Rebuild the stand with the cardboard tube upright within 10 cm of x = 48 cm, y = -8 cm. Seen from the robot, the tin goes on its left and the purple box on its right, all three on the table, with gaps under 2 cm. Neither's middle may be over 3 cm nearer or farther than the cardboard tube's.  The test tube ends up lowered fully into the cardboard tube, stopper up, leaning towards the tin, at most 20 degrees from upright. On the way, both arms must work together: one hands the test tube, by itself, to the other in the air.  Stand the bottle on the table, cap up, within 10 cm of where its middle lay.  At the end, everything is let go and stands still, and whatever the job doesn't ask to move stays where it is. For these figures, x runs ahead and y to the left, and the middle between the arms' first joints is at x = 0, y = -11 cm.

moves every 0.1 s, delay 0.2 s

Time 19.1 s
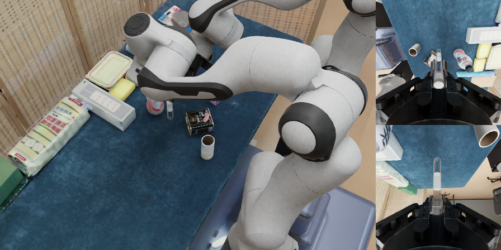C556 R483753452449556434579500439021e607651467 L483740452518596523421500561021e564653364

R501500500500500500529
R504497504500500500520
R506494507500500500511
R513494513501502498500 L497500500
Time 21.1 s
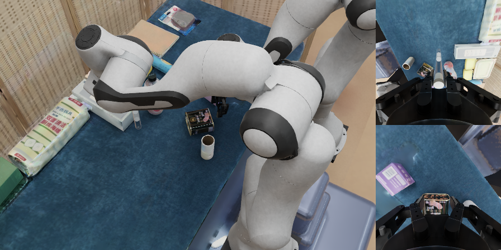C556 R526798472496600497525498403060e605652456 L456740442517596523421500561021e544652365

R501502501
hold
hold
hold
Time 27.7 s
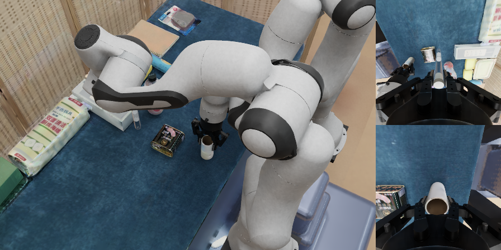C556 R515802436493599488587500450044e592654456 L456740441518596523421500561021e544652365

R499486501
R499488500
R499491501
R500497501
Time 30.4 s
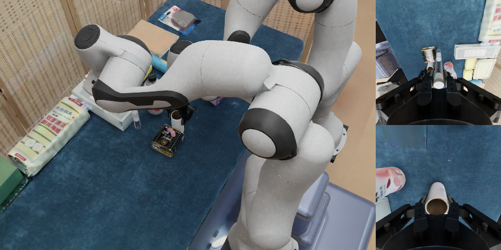C556 R488802462494599487587499451047e575661477 L456740441518596523421500561021e544652365

R499501500500500500506
hold
hold
hold
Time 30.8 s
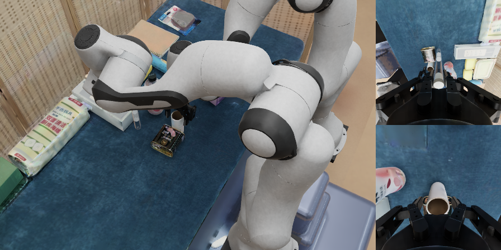C556 R488802463494599487587499451066e575661478 L456740441518596523421500561021e544652365

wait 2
R502497503
R504494506
R512488516499501500519
R518484522499501500519
R529485532498503502516
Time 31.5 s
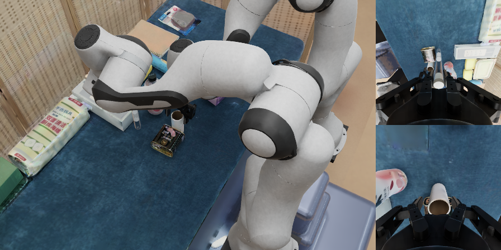C556 R488801465494599487587499450068e577660477 L456740441518596523421500561021e544652365

R536487536497504503506
R546494541495506504500
R547498542494507504500
R547506541493507505500
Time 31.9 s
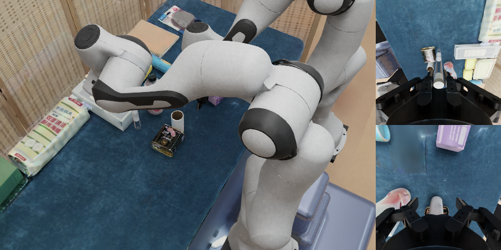C556 R501795479490598485584500445085e588655471 L456740441518596523421500561021e544652365

R545510543494507505500
R539514539495507505500
R533515534495506504500
R521512521496504503500
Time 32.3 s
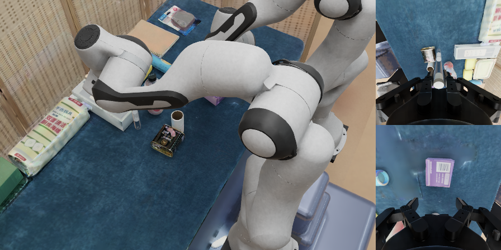C556 R520798497482596478577500436085e594653467 L456740441518596523421500561021e544652365

R514509514498502502500
R504502505
hold
hold
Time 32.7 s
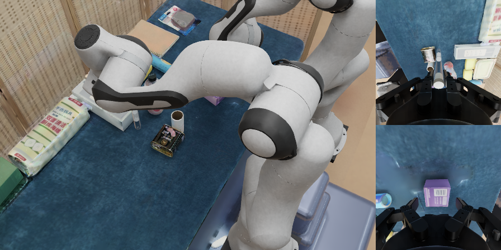C556 R528802506478594475573499432085e594654473 L456740441518596523421500561021e544652365

hold
R499504498
R498509497
R496518495
R495523495500501501500
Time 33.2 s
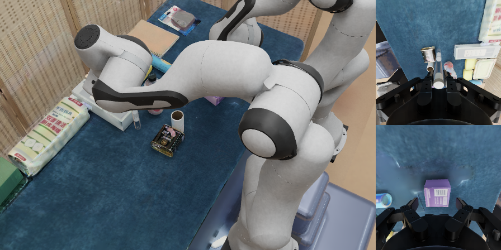C556 R528803505477594475573500432085e593654474 L456740441518596523421500561021e544652365

R494522495
R495519496
R495510498500500500460
R497506499500500500460
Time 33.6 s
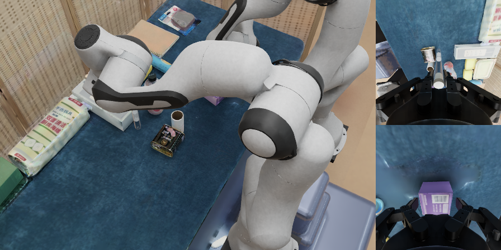C556 R527812503477594475573500432085e588657483 L456740441518596523421500561021e544652365

R499501500500500500460
R500501500500500500460
R500501499500500500460
R500502499500500500460
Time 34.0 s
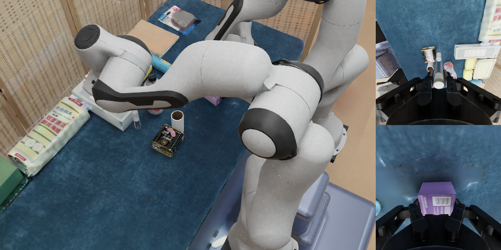C556 R526814503477594475573500432060e586659486 L456740441518596523421500561021e544652365

R499497499500500500460
R498493498500500500460
R498484497
R499479497
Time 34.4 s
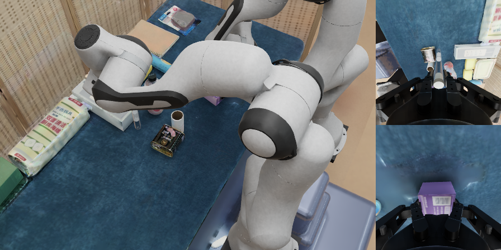C556 R525813503477594475573500432058e586658484 L456740441518596523421500561021e544652365

R500481497
R499486497
R500494499
R501498500
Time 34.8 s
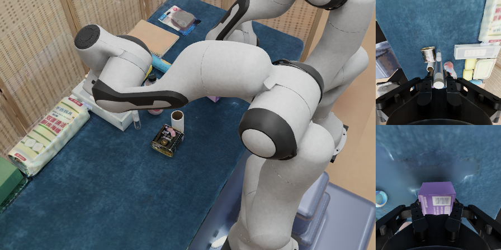C556 R524806502476594475573500432058e590655477 L456740441518596523421500561021e544652365

hold
hold
hold
hold
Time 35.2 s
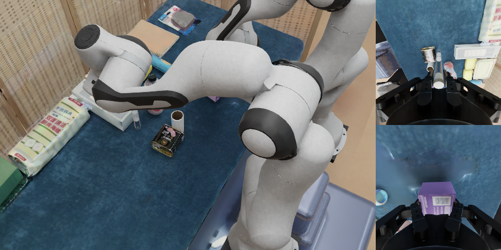C556 R524805501477594475573500432058e591654475 L456740441518596523421500561021e544652365

R493500495500498500490
R486500489500496500490
R469501476499493500490
R459503468500491500490
R452507464500489500490
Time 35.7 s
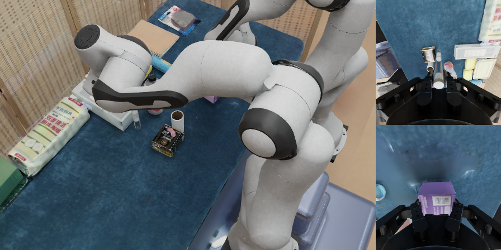C556 R520805498478594474576500435058e589655476 L456740441518596523421500561021e544652365

R454511464500489500490
R464515470500492499490
R472515475500495499490
R484512482
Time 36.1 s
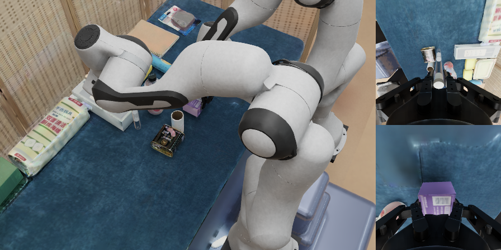C556 R502808483482594470585500448058e580660482 L456740441518596523421500561021e544652365

R489509486
R494505491
R495503491
R495500494
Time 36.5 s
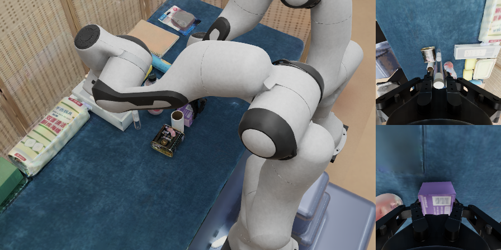C556 R496813475484594469587499451058e573664485 L456740441518596523421500561021e544652365

R497500496
R499501498500500500525
R499502499500500500525
R499501499500500501525
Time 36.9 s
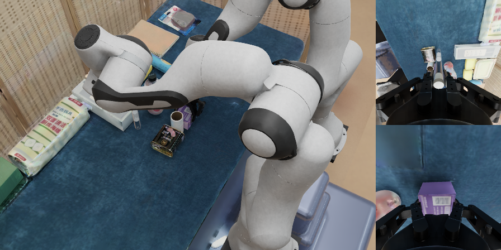C556 R495813473484594469587499451058e571665485 L456740441518596523421500561021e544652365

R499501500501500501517
R500500499500500500508
hold
hold
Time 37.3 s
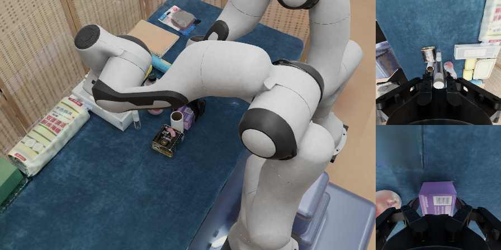C556 R494813473483594470587500451082e571665485 L456740441518596523421500561021e544652365

hold
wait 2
R501495502 L506500503
R502491503 L511500507
R506480507 L525501515
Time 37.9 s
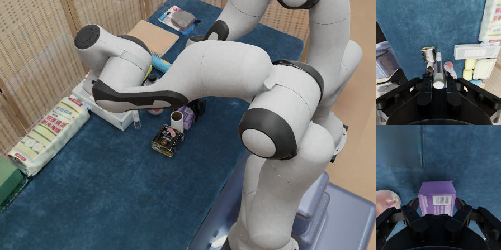C556 R494813473484594470587499451082e572664484 L456740442518596523421500561021e544652366

R509472511 L533501520499499501490
R515462519 L539502524
R520459524 L539502525499499502490
R526459531 L538503524
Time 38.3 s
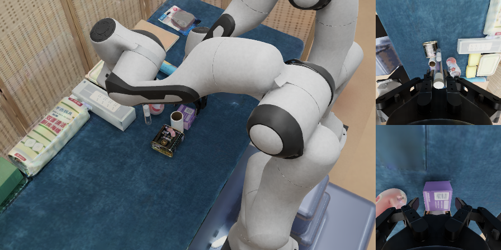C556 R497804477484594470587500451082e579660479 L466741448518596522421500562021e550652366

R529460535 L539503524499500502490
R528465533 L534505521
R525470528 L528507518
R517481518 L516514510
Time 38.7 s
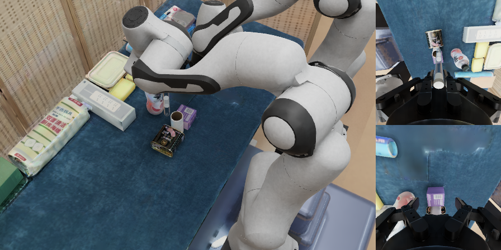C556 R507787491483594470587500450082e594653466 L483742459516597520421500562021e557652366

R511488512 L509519505
R504496504 L503525501501499499490
L500528500502499499490
L498530497504500498490
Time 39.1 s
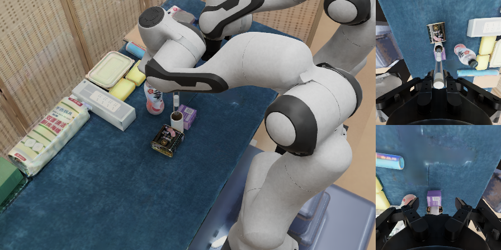C556 R513780498483594470587499451082e601652460 L489748462516597520421500561021e559653366

L498530496504500498490
L497531496505500498490
L496531496505500498490
L497529496505500498490
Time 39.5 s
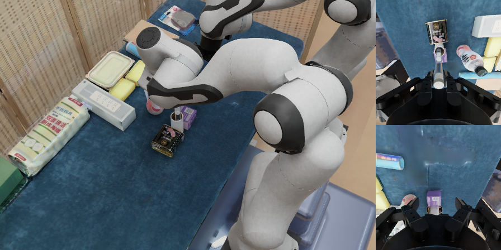C556 R513780498484594470587499451082e601652460 L489760461519595525421500561021e553652367

L497525496504500498490
L498517499503500499490
L499513499503500499490
L499507500
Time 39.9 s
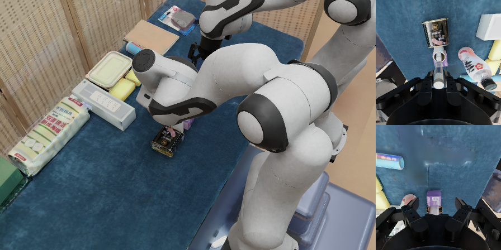C556 R513780498484594470587499451082e601652460 L487771459522593530421499561021e546652369

L500505499
L500502500500500500529
L500502500500500500529
L500502500500499500529
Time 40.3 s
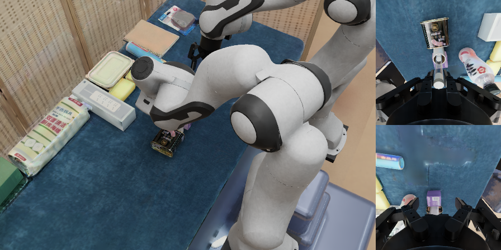C556 R513780498484594470587499451082e601652460 L487774459522592532421498561021e544653369

L499501500500499500521
L500500500500500500512
hold
hold
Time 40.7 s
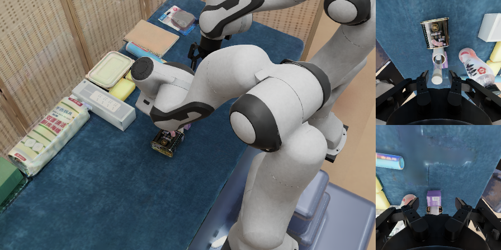C556 R513780498484594469587499451082e601652460 L487774459522592532421498561048e544653369

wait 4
L499497499
L498493497
L496483494
L494475491
